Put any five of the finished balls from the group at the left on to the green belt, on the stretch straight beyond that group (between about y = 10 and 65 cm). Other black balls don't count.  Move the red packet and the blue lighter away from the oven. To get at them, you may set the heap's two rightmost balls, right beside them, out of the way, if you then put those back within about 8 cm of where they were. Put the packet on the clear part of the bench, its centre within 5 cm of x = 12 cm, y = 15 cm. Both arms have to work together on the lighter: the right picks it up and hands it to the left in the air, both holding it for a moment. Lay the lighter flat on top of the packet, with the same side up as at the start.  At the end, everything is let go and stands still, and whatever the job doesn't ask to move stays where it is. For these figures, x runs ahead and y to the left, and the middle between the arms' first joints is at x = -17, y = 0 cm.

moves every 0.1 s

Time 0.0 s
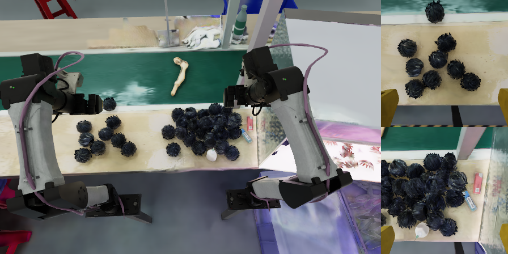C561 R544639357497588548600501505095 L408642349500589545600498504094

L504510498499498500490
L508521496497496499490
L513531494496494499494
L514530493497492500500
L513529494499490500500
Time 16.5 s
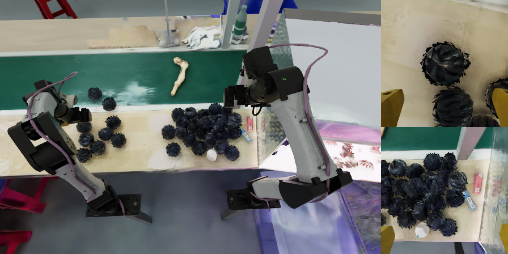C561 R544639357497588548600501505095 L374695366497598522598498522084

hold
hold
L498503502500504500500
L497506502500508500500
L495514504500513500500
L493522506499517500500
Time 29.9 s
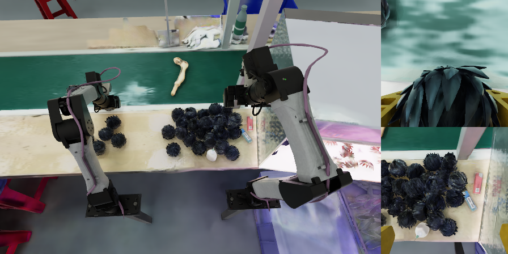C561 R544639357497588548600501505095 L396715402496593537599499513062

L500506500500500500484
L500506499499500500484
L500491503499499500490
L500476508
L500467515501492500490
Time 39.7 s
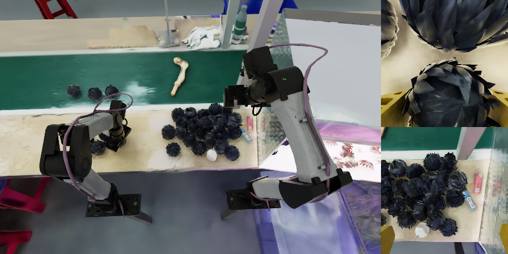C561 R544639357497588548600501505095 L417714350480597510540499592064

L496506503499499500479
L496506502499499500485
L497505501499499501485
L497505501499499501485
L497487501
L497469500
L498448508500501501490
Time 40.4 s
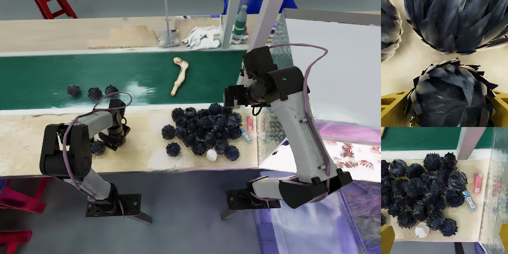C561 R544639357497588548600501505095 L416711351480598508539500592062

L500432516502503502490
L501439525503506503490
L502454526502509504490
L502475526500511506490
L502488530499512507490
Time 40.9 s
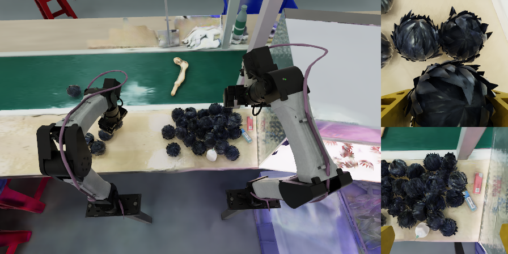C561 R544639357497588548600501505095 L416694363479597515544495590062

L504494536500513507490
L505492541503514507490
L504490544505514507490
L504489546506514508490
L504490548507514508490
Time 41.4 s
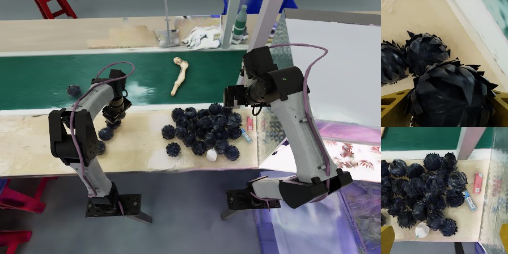C561 R544639357497588548600501505095 L417695377476595518556498583062

L505490549507514508490
L506490549507514507490
L506489550507514507490
L506489550507514507490
L506489549507514507490
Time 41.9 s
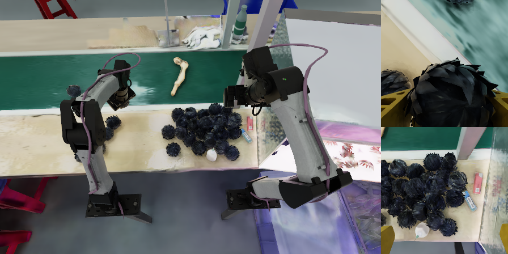C561 R544639357497588548600501505095 L418696395475593526568498573062

L507489549507514507490
L507489549507514508490
L508489549508514508490
L508490549508513507490
L507497546507513507490
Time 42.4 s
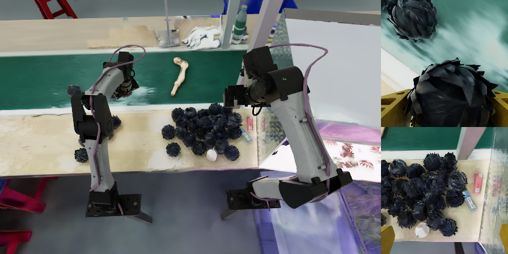C561 R544639357497588548600501505095 L420696412474590535578498563062

L507503545507512507490
L506515535506510506490
L506519527505508505490
L505512520505506504490
L505510516506504503490
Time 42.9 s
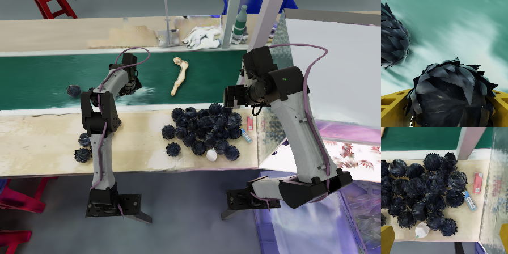C561 R544639357497588548600501505095 L420705420474589538583500556062

L505510512506503503490
L504512510505502502490
L504511508504502502490
L505507509504502502490
L505506508504501502490
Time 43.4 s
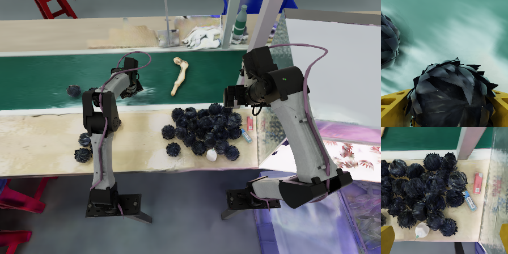C561 R544639357497588548600501505095 L420711421474588540584500554062

L504505508504501502490
L504507507504501502490
L504507507503501502490
L504507507503501502490
L504503507503501502524
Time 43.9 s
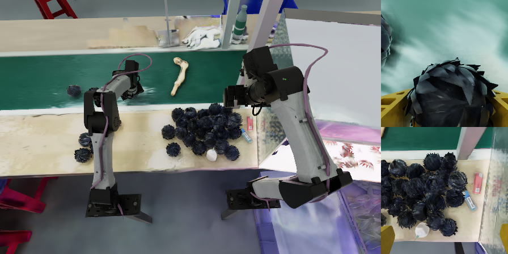C561 R544639357497588548600501505095 L420714422474588540584499554064

L504499506503501502524
L504499505503501502517
L504500504502501502500
L504499504502501502500
L504499504502501502500
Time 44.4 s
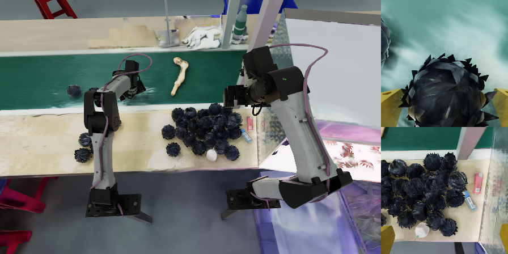C561 R544639357497588548600501505095 L420714422474587542584499554084

L504499504
L503500503
hold
hold
hold
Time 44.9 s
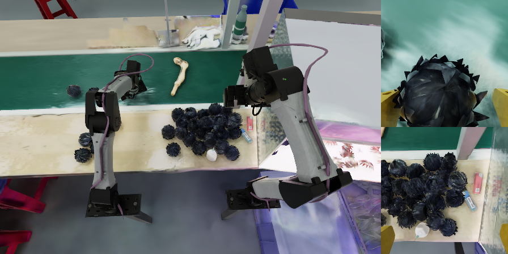C561 R544639357497588548600501505095 L421714423473586543584500554084

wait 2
L500487499
L500475499
L500453496500501500500
L500432495501502500500
L496429484500508500500
L492432473499513499500
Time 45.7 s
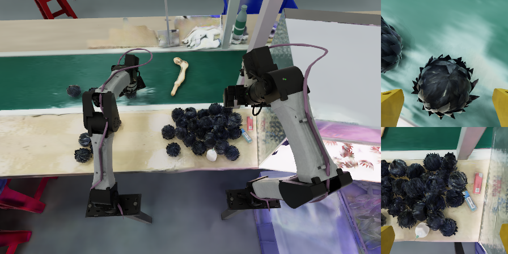C561 R544639357497588548600501505095 L421703421474587541587502550084

L489449464498518498500
L486470459496520498500
L484486459495521498500
L487490463496522498500
L490485467498523497500
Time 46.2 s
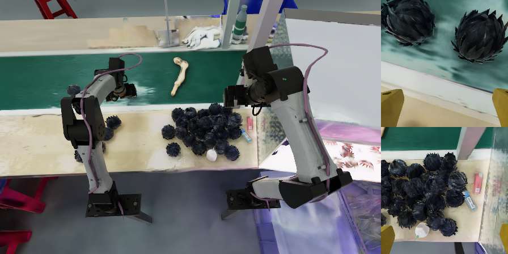C561 R544639357497588548600501505095 L415699403483592536595506530084

L492480470500524497500
L491479470501524496500
L491481468500524497500
L491484467499524497500
L492485466499525497500
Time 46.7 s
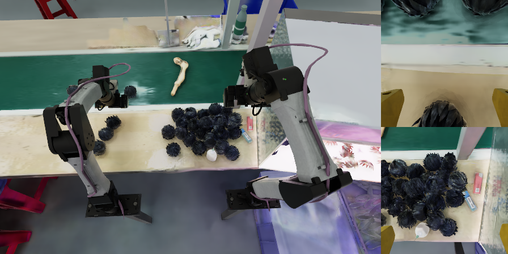C561 R544639357497588548600501505095 L408697390493594533600506504084

L492486464498525496500
L492487461497525496500
L493488460497525496500
L495489458496525496500
L496490458496525496500
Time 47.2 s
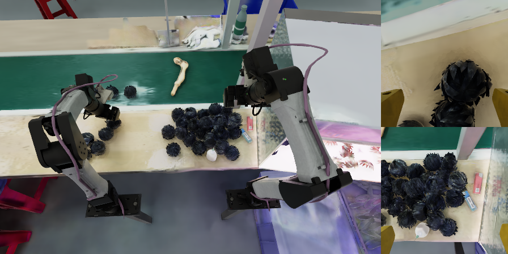C561 R544639357497588548600501505095 L402697377501596528598504480084

L496490460497524496500
L500490469498519496500
L502490473499517496500
L504490477499515495500
L503490477499513495500
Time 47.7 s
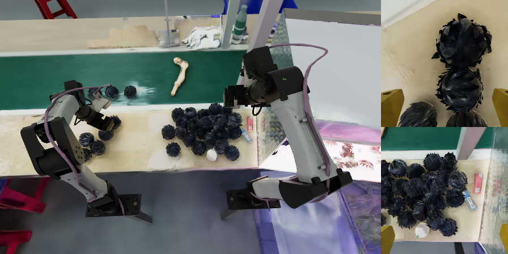C561 R544639357497588548600501505095 L398697366508598521591502458084

L503490479500510495500
L505490482500509495500
L507489487501506495500
L507489488501505495500
L506489488501505495500
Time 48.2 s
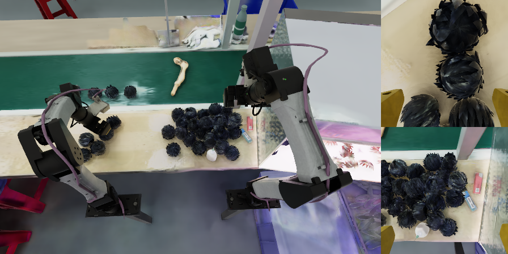C561 R544639357497588548600501505095 L397697362509598518587501450084

L505489486501505495500
L505490485501505495500
L506490488501504495500
L508490491502502495500
L508489494502501495500
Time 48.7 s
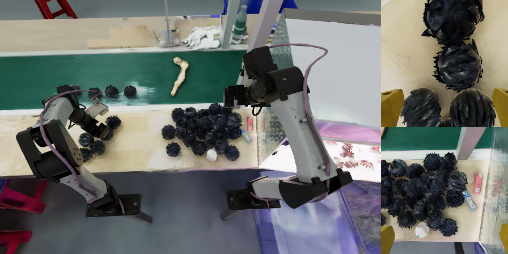C561 R544639357497588548600501505095 L396697359510598516584500446084

L508489494502500495500
L508489495502500495500
L508489495503500495500
L507491496502500496500
L505495497501500497500
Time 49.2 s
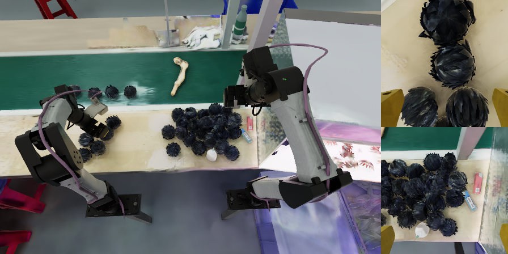C561 R544639357497588548600501505095 L397694358513597519584499446084

L504499498
L502501499
hold
hold
hold
L500511502500502500500
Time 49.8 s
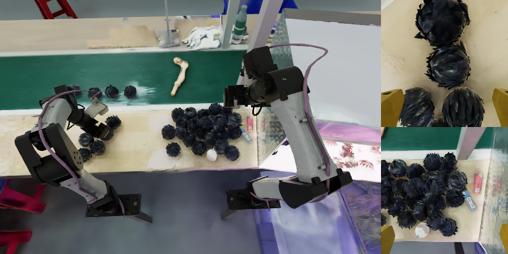C561 R544639357497588548600501505095 L398694358514597518584498446084

L502522503500503500500
L503533505500505500500
L504540509500507501500
L503542512501507501500
L502541513503506501500
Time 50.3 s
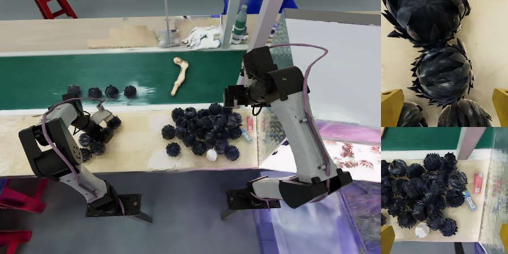C561 R544639357497588548600501505095 L399707357516598515582495442084

L502535513503504502500
L502530513503503501500
L501519513503503501500
L500511510503502501500
L501506508502502501461
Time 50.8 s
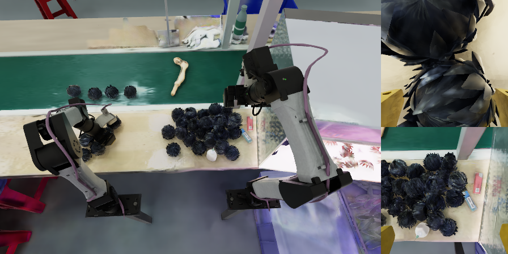C561 R544639357497588548600501505095 L399714359516597517581497441075

L502505505501502501461
L503505504500502500480
L503505503500502500483
L502505502500501500483
L502505501500501500483
L502487501
L502470501
L505450506500498500490
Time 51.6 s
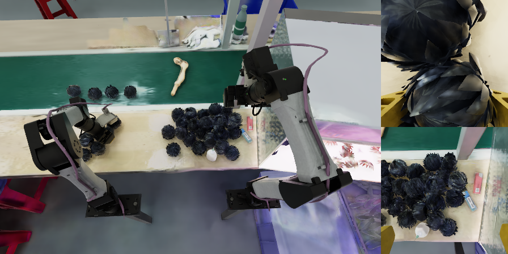C561 R544639357497588548600501505095 L400713360517597515579496439063

L506432513503496500490
L513437521505492501490
L519451522505488500490
L524473521503484498490
L523484523503482498490
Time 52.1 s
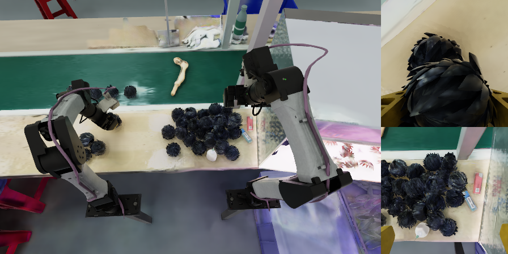C561 R544639357497588548600501505095 L408697369516596521583498444063

L519488530505480499490
L517491535506479500490
L515493540507479501490
L515493541508479501490
L514492543509479501490
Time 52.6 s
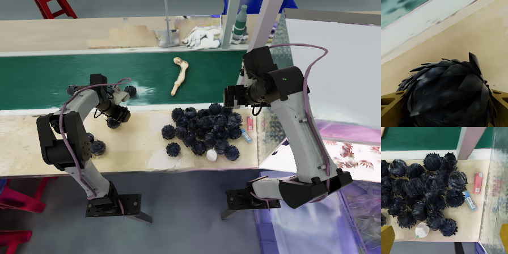C561 R544639357497588548600501505095 L420699378514596525591497459063

L514491544510478501490
L514491544510478501490
L514491545510478501490
L514490545511479501490
L514490545511479501490
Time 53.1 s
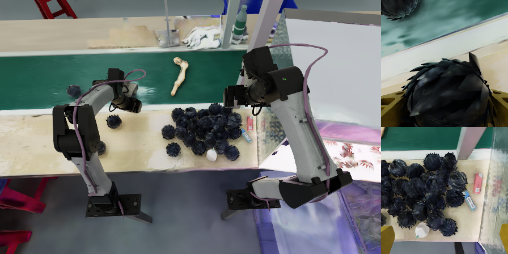C561 R544639357497588548600501505095 L429701391509594533597499476063

L514489545511479501490
L515489545511479501490
L515489545511478501490
L515489544511478501490
L514489544511478501490
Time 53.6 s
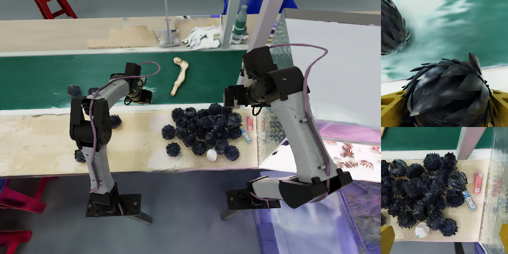C561 R544639357497588548600501505095 L440703404503592539600499494063

L513489543511479501490
L513490542511479501490
L513491540510479501490
L511499536509481501490
L508504531507484501490
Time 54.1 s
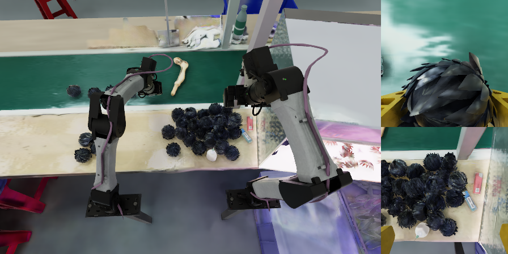C561 R544639357497588548600501505095 L450705418496589546599498511063

L500504522505487502490
L496504518505490502490
L494502515505492502490
L495501515506493502490
L497499517507494502490
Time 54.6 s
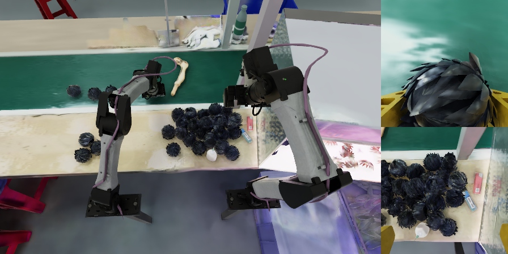C561 R544639357497588548600501505095 L452713421493589544599499517063

L497496517507495502490
L496494517507495502490
L495492516507495502490
L494494515507495502490
L494497513507496502490
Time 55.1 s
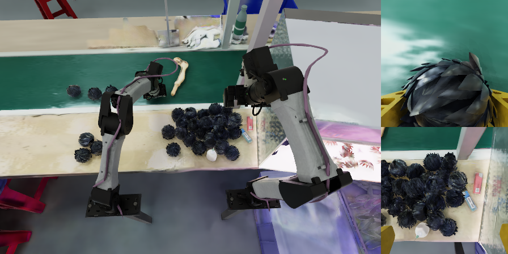C561 R544639357497588548600501505095 L452715422493589546598498518063

L493498512506496502490
L493498510505496502522
L492498507504496503522
L492498506503496503517
L492499506503496503500
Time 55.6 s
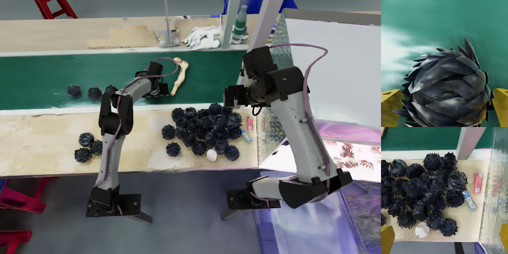C561 R544639357497588548600501505095 L453715424493588548598498518084

L492499505503496503500
L493498505503496502500
L494497504502497501500
L496498502
L498499501
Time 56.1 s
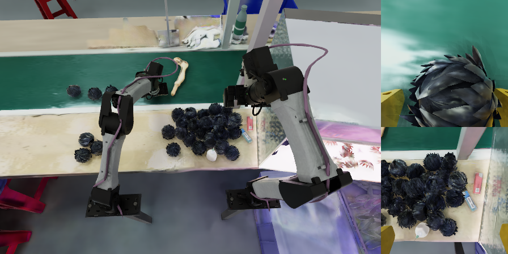C561 R544639357497588548600501505095 L451715425490586549598499521084

hold
hold
hold
R503511500498497499460 L501487501
R506522501497493497460 L501476500
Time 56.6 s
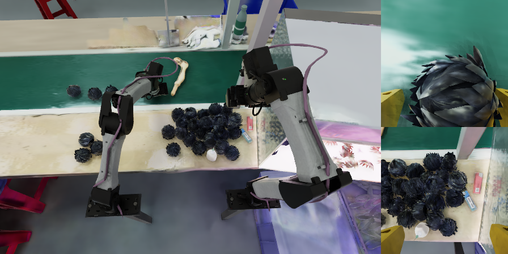C561 R545641357497588547600500505066 L451714425490586549598500521084

R508530501496491496467 L502462496501503500500
R507529502497489496488 L503452491502505500500
R504522503499488497493 L503446487502507501500
R505524504499487497500 L505442479504513501500
R506529504498486497500 L508447471505518501500
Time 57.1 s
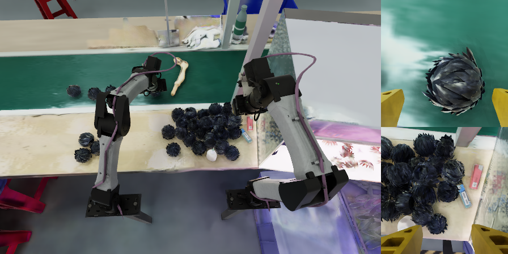C561 R549654357498592539599495516043 L450703421491586550599501516084

R508535504497485496500 L512458463505522501500
R508536504497483496500 L516464466507524500500
R507535505498483496500 L519465469508526500500
R507535505498483496500 L519464471510526499500
R507536506498483496500 L519462472510527499500
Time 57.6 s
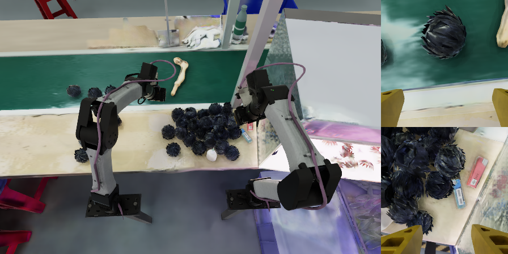C561 R553670357499595531594491532043 L453697405501585552600504491084

R508537506497482496500 L518462471511527499500
R508539507496482496500 L519462470511527499500
R508541506495483496500 L519465468510527499500
R507542506495483496500 L519466467510527500500
R507542505495483496500 L519467467509527500500
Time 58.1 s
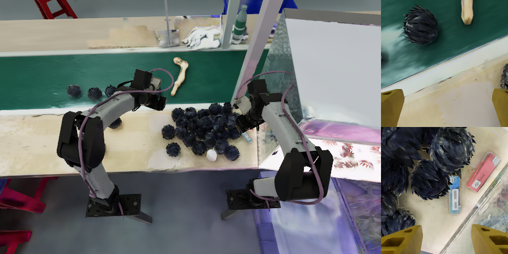C561 R557686357500597523587488549043 L457689392515582556593507464084

R508541505495483496500 L518468465509528500460
R509541504495483495500 L518469464509528499460
R508537504496485496500 L518471462508528499479
R507533503497486496500 L518471462508528499500
R505521502498490497500 L519472461507528500500
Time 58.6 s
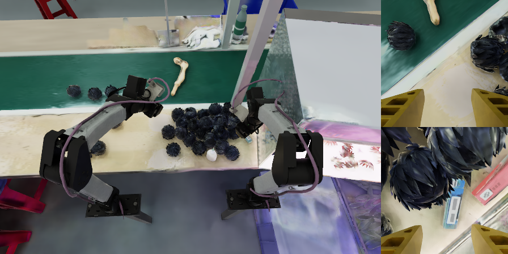C561 R560700358501599517577488563043 L461680380530578555579512440044

R504511501499494498500 L517475457506528500500
R502505500499496499500 L517477456506527501500
R502504498 L515480457505526500500
R502504496 L513484465504521500500
R501505496 L511487469503519500500
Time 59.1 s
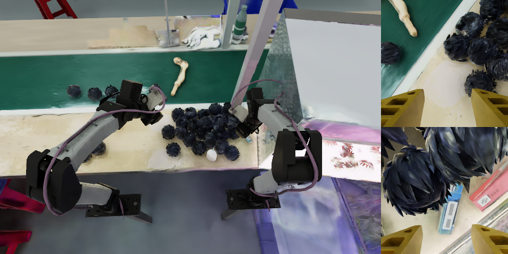C561 R561701359501598518574487566043 L465674369541575551562518423044

R501504496 L510489472502517500500
R500504496 L509489473502516499500
R500502496 L508489475502514498500
R500502497 L508490477502512498500
R500501497 L507491481501510498500
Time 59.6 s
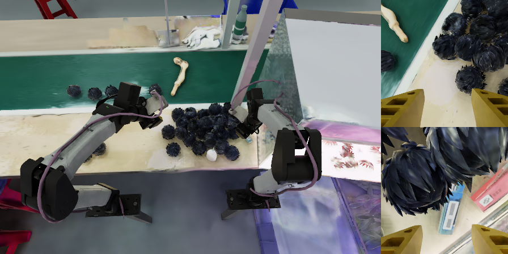C561 R561702359501598517573487567043 L467672363546575547552521417044

R500501497 L508491482501510498500
R500501498 L507491482501510498500
L507489481502510498500
L507488482502510497500
L507489484502508497500
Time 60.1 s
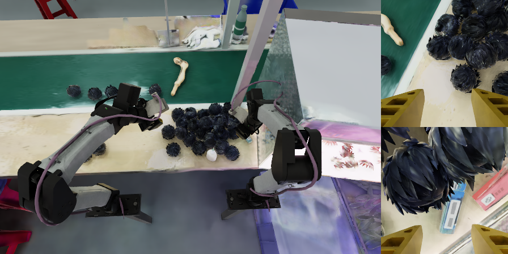C561 R561702358501599516573488567043 L467671361548576545547522414044

L506492487501507497500
L505493489501506497500
L505493489501505497500
L505493490501505497500
L504494491500504497500
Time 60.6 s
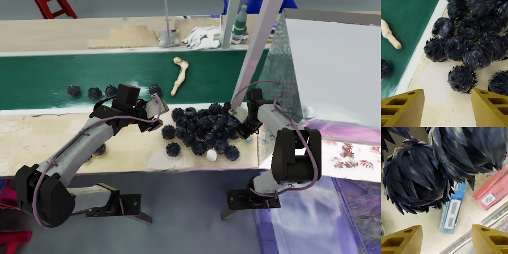C561 R561702358501599516573488567043 L468669359550574544544522413044

L503496494500503498500
L502499497
hold
hold
hold
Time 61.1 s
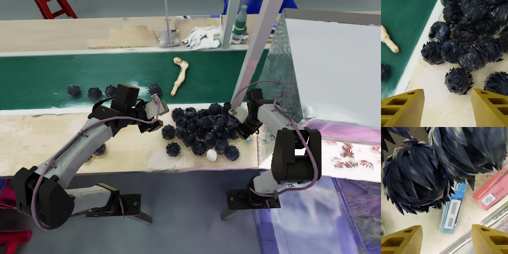C561 R561702358501599516573488567043 L469669357553574543542521412044

hold
R504507500
R508514500
R509522501
R506522504
R503519508503498500500
R501511510504498500500
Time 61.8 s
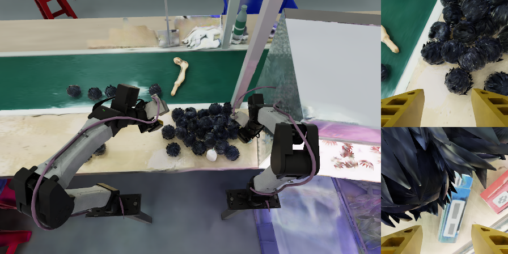C561 R564710357502599513574490566043 L469669357553574543542521412044

R500508510505499500500
R499507509504499500500
R499509507503499501500
R499508506
R499508505
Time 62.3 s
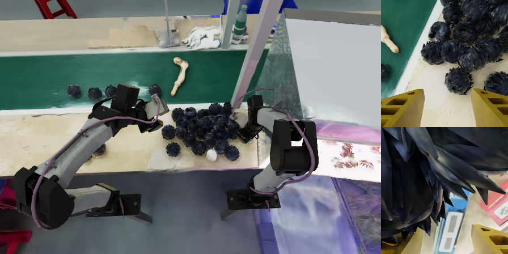C561 R564713358502599515574489566043 L469669357553574543542521412044

R499508506
R499508505
R498506505
R498502504
R498502503
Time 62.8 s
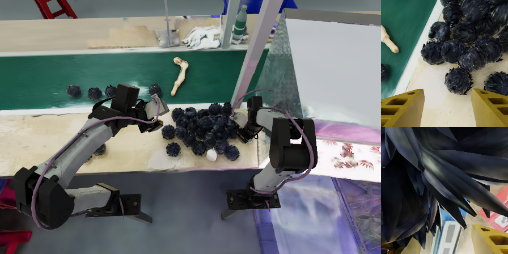C561 R564715359502599516574488566043 L469669357553574543542521412044

R498502502
R498502501
R498501501
R498501500500499500467
R499501499500499500467
